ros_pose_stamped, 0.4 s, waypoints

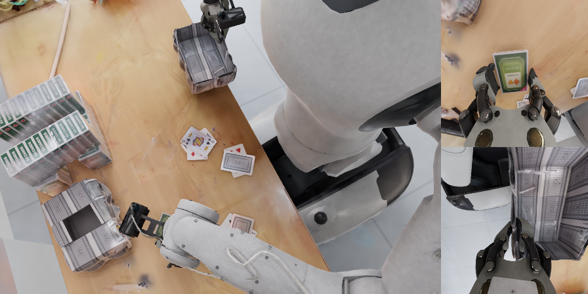R 45 -352 76, 8 49 -87, 99 -16 0, 7. L 394 67 40, 16 -22 -96, -75 -66 3, 62. Camera 336 195 852, -16 -31 -94, -88 47 0
right_pose: {position: {x: 0.0446, y: -0.3515, z: 0.0761}, orientation: {x: -0.735, y: -0.627, z: -0.196, w: 0.166}}
right_gripper: {position: 0.0071}
left_pose: {position: {x: 0.3940, y: 0.0666, z: 0.0399}, orientation: {x: 0.902, y: -0.409, z: 0.119, w: 0.070}}
left_gripper: {position: 0.0625}

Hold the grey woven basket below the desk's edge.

right_pose: {position: {x: -0.0124, y: -0.3156, z: 0.0781}, orientation: {x: -0.689, y: -0.677, z: -0.185, w: 0.183}}
right_gripper: {position: 0.0000}
left_pose: {position: {x: 0.3932, y: 0.0658, z: 0.0401}, orientation: {x: 0.902, y: -0.408, z: 0.119, w: 0.070}}
left_gripper: {position: 0.0536}
